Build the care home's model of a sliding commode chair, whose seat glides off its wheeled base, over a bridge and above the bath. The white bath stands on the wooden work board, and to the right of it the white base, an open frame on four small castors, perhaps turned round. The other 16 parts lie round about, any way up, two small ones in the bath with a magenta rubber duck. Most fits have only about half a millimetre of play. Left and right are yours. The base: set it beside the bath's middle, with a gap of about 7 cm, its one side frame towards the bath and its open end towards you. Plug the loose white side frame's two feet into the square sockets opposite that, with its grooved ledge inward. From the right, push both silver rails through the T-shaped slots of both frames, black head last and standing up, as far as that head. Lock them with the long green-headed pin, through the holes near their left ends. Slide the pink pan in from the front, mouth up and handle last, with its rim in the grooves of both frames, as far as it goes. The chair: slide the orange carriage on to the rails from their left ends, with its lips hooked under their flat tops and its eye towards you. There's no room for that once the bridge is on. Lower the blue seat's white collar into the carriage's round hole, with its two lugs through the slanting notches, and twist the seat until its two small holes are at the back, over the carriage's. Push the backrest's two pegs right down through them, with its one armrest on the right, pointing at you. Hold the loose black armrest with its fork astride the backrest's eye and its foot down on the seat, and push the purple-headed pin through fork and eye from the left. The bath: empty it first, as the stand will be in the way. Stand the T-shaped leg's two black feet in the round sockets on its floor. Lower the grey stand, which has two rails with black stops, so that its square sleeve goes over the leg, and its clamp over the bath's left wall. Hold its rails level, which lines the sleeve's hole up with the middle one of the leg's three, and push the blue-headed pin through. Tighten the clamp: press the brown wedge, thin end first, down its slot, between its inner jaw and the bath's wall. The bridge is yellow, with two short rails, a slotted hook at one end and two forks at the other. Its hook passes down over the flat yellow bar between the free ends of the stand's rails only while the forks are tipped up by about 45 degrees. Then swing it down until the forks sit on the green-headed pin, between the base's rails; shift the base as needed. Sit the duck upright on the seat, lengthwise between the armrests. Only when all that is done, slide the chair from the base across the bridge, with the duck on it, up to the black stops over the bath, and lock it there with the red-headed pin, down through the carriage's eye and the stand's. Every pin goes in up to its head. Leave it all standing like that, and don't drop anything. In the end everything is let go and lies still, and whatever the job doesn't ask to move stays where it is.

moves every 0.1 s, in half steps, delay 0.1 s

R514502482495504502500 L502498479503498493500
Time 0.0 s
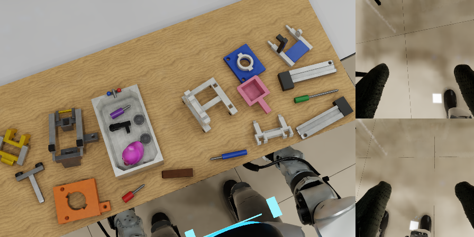C575 R538783321453566558585516551075e561713267 L451795284461575554591525532074e478720236

R526504465492508505500 L503498458506496485500
R537502454488510508500 L498488444510492480500
R540498453489510511500 L492480443513490477500
R534496462493508508500 L491480456514492482500
R539494461493508508500 L490480453512492481500
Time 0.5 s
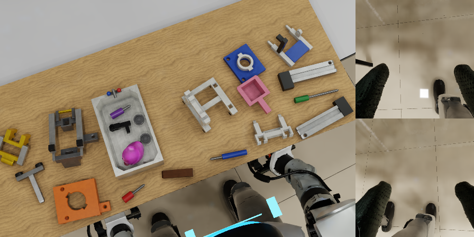C575 R545785310454570555587522544075e566714258 L453796271469578554592512537074e481721222

R547492456491508507500 L493478441512490479500
R555492448489510506500 L492476428511488476500
R558484452493510508500 L488464433513488477500
R560474457495510507500 L483456438514490480500
R563470460497510507500 L482448441518490481500
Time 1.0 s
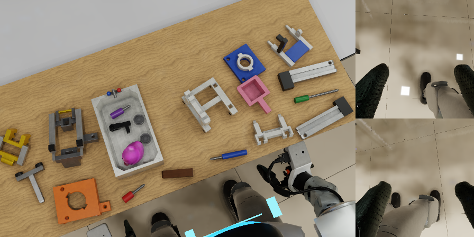C575 R555783299454572553588530537075e571712248 L452792257478579558590493543074e483718209

R569444471506506507500 L474424445523492485500
R577420485514504508500 L465400452529494492500
R573396505524500505500 L458378469532498500500
R567386522529500503500 L455368483536500507500
R557378529534498500500 L457364490535504514500
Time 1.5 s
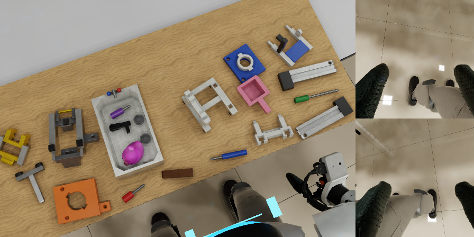C575 R570769293452566558588531536075e579705237 L448774246483569571587477544074e484710195

R554376526533498498500 L460364487534506518500
R551372524534496494500 L463362485532508523500
R551368522535496492500 L465360484530508527500
R548366514533494493500 L470358484530510529500
R546364509531494491500 L472356485529510531500
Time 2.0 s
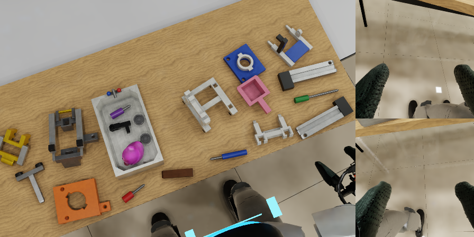C575 R580744297451552570587521545075e585695229 L442747243480548586592478534074e487700186

R537362510528494489500 L474358490526510532500
R527360513526492489500 L477358498526512534500
R500368528521488489500 L481362521524514533500
R480376541517484489500 L485368539521516530500
R461410549508486490500 L491400557514516520500
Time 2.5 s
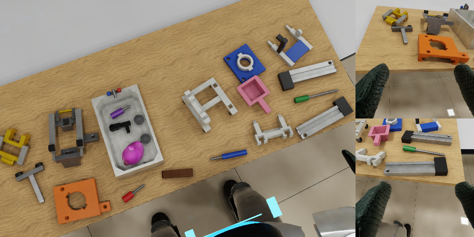C575 R583717301447542574583507555075e590685225 L438718244481525595597492521074e486693182

R456440552504488491500 L494432564506516511500
R454458551499490491500 L497452568503514508500
R452468552498492493500 L498466572500512504500
R452476552497492492500 L497476574499512502500
R449480553496492494500 L499484575496512499500
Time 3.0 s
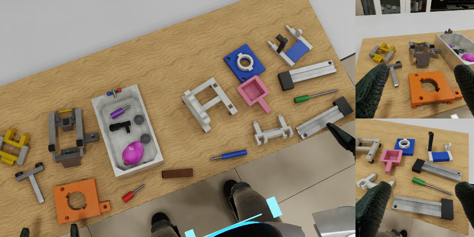C575 R571706312441543568576502565075e597680234 L438705260492518598600499508074e476691183

R472488534496496494500 L499492547496506499500
R476492529495498496500 L499496540496504499500
R478492530498498495500 L499496542496506499500
R470490533498496495500 L499494547496508499500
R480494529497498497500 L495498535496504499500
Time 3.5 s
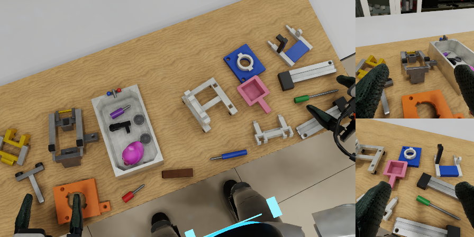C575 R562704320439548563572501569075e601679246 L439704273501520598600498500074e465693188

R492496520 L494498521
R497494518 L493498517498500499500
R495494517501502498500 L493496517497502501500
R493490519501500496500 L493494517
R495492517 L494494515
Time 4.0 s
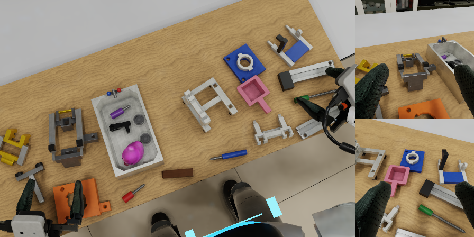C575 R558704324438550561571502571075e601679253 L440704279504522598600496497074e460693192

R497492518501500496500 L494494515500500500500
R497490518 L493494517500502500500
R497490518 L492494514
R501490513 L493494508
R505490510 L492494503
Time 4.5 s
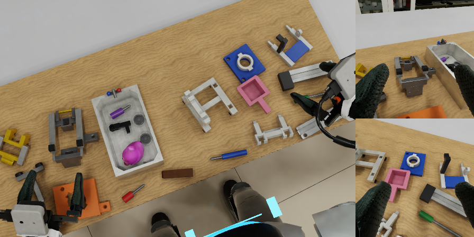C575 R555704326438551559570502572075e601678257 L440705282506522597600495495074e457693195

R506490507 L493492502
R505488508 L493490502
R505488508 L492490499
R506488507 L494490500
R506488507 L494490500
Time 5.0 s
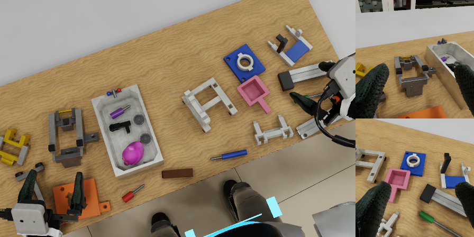C575 R555705326438551559570502571075e601678257 L440705282506523597600495495074e457693195

R506488507 L492490499
R506488507 L494490500
R506488507 L492490499
R506488507 L492490499
R506490507 L492490499
R505494504 L491490501
R503498503 L491490501
R503498503 L494490500
R503498503 L494490500
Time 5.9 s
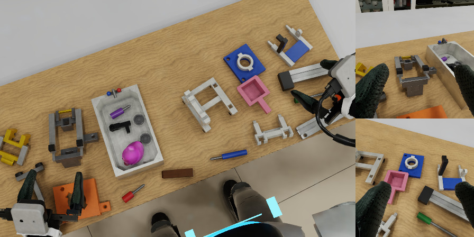C575 R556704327438550561570501571075e601678257 L439705282506523597600495495074e457693195

L494490500
L496490500
L496490500
L496492500
L496492500
L496492500
L496492500
L496490500
L496492500
L496492500
L498494499
L496494499
L498494499
L496494499
L496494500
L498494499
L496494499
L498494499
L498496499
L498496499
L498496499
R496494494499490497460 L498496499
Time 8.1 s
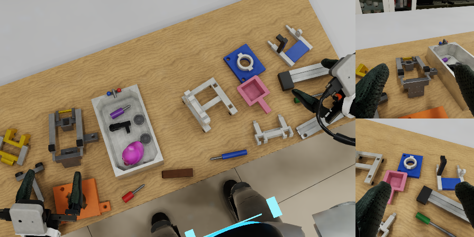C575 R556703327439550561571501571075e601677258 L439704282505522597600496496074e457693195

R492486488498482493460 L498496499
R485490488499472487470 L498496499
R480498490498466484489 L498496499
R474506494498462482500 L498496499
R470514495496462483500 L498496499
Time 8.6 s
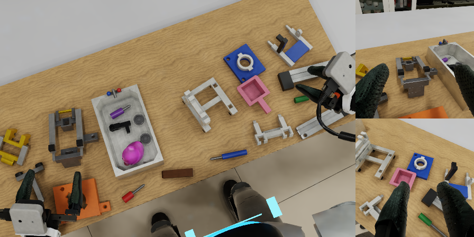C575 R552701325432556548556496583031e601673262 L439704282505522597600496496074e457693195

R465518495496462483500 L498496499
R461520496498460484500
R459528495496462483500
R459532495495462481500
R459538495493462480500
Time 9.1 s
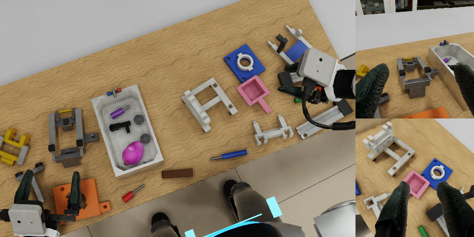C575 R542702325428564526527491596031e598667273 L438704282505522597600496496074e457693195

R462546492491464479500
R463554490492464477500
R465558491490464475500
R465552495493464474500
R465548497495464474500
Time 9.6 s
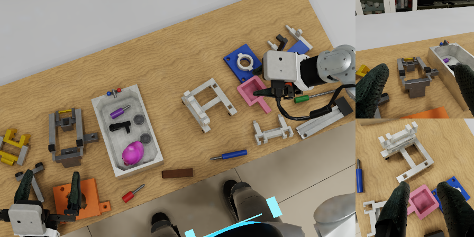C575 R530708324431572503495491599031e590671286 L439704282505522597600496496074e457693195

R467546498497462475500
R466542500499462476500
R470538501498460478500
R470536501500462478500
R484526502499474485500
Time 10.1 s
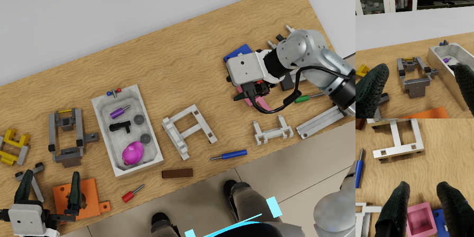C575 R520715323444581482465497594031e577676296 L439704282505522597600496496074e457693195

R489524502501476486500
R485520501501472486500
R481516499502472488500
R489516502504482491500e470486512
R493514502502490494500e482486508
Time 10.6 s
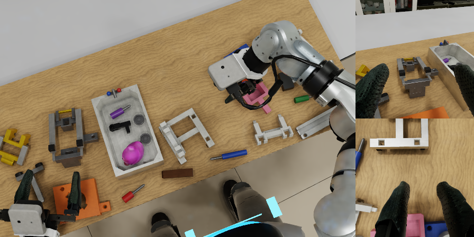C575 R517721323456585472448501586031e567677300 L439704282505522597600496496074e457693195

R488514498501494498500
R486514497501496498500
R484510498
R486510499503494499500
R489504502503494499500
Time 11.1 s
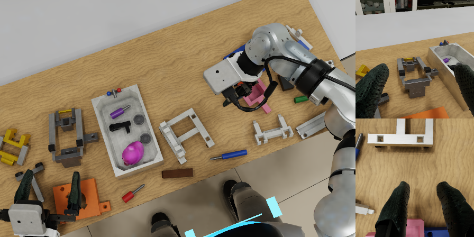C575 R516724322459586470446504584031e565677301 L439704282505522597600496496074e457693195

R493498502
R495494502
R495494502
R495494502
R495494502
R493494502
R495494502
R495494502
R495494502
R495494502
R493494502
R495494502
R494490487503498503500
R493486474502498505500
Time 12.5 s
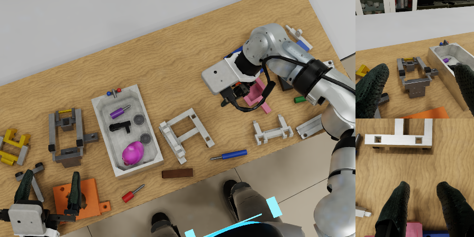C575 R515725322459586470445504584031e564678301 L439704282505522597600496496074e457693195

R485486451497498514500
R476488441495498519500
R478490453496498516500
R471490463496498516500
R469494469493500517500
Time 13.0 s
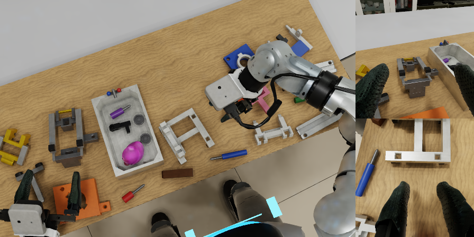C575 R514724314453582468446502584031e571678299 L439704282505522597600496496074e457693195

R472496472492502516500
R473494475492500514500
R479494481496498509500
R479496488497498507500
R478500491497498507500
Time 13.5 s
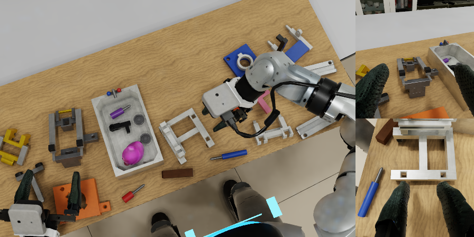C575 R510724309445576465447502585031e572681298 L439704282505522597600496496074e457693195

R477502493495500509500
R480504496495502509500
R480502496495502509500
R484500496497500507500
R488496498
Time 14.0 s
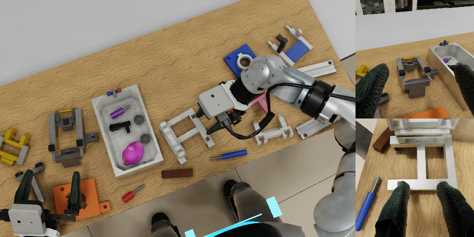C575 R507726308442572463449503586031e570683297 L439704282505522597600496496074e457693195

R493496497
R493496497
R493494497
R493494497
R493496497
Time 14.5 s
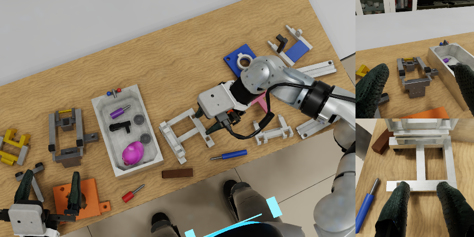C575 R507726308441571462449503586031e570684297 L439704282505522597600496496074e457693195

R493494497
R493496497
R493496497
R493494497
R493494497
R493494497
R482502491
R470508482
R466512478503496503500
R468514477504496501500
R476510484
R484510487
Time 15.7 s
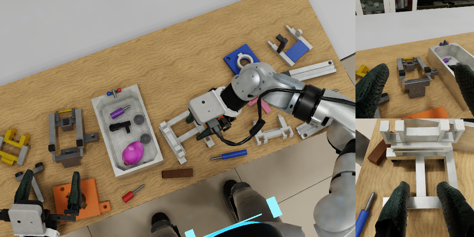C575 R502728305439570462449502586031e568685297 L439704282505522597600496496074e457693195

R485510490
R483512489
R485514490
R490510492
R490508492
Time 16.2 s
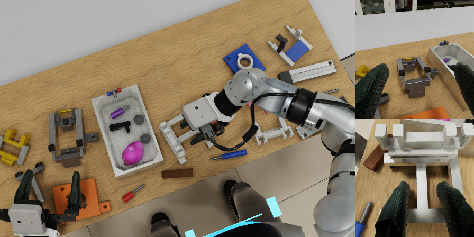C575 R499730303439570462449502586031e566687297 L439704282505522597600496496074e457693195

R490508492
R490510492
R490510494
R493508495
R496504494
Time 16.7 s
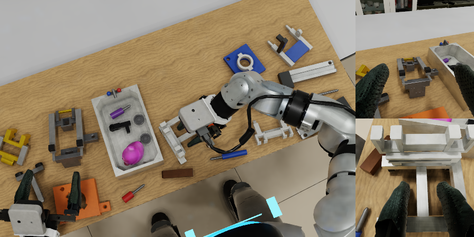C575 R497732303439570462449502586031e565688297 L439704282505522597600496496074e457693195

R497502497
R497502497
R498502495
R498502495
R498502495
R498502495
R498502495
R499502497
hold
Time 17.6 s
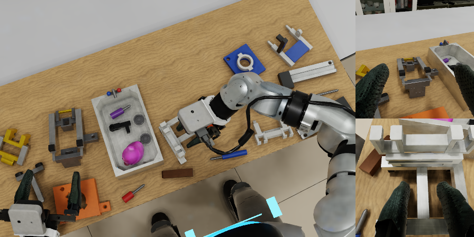C575 R497732302440570462448501586030e564688297 L439704282505522597600496496074e457693195

hold
R498500499500498500470
R498500499500498500470
R499500502500500500484
R499500502500500500490
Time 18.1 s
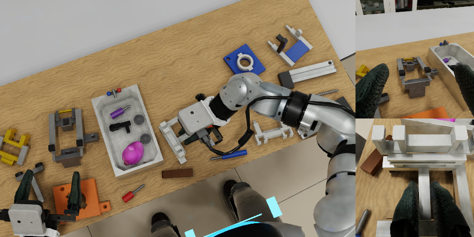C575 R497732302440570462447501585012e565688297 L439704282505522597600496496074e457693195

R499498502500500500490
R499498502500500500490
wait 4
R508492501501510503490
R519486501500518504490
R522484504500532506490
R517480507498538510490
R514480518498542510490
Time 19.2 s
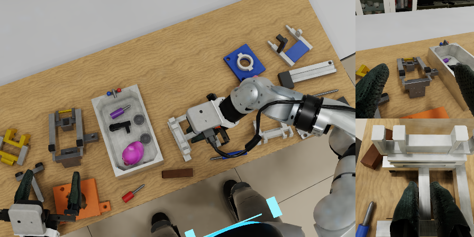C575 R501732303435571471460501592012e570688295 L439704282505522597600496496074e457693195

R512478524498542510490
R511478539499544508490
R510478547499544508490
R506478560500544506490
R506480567500544504490
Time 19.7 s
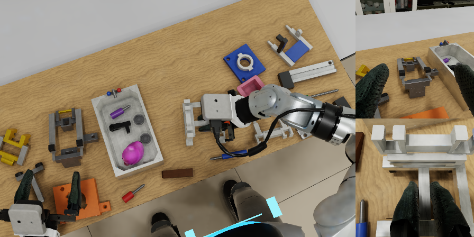C575 R506731311428570494493502600012e577689291 L439704282505522597600496496074e457693195

R503482548500530504490
R500486543501526503490
R497486542502522501490
R498488544502524501490
R497486540501520503490
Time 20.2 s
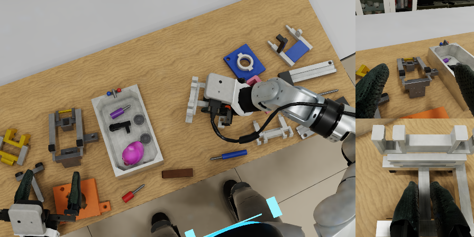C575 R508731321431571510517503598012e576689292 L439704282505522597600496496074e457693195

R494486532501514503490
R492486527503510503490
R491486524505506504490
R491488522505506504490
R491486524505506504490
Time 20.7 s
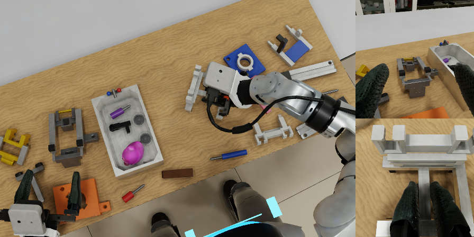C575 R509732327434573516527503596012e574690293 L439704282505522597600496496074e457693195

R491488522505506504490
R493488519503504503490
R492488514
R494488510
R493488506
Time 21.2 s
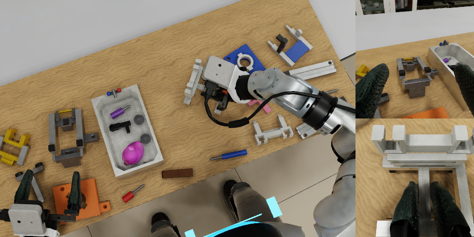C575 R508732330435573519531503595012e572690294 L439704282505522597600496496074e457693195

R492488503505500504490
R492488503505500504490
R492488503505498504490
R492488503505498504490
R492488503502498505490
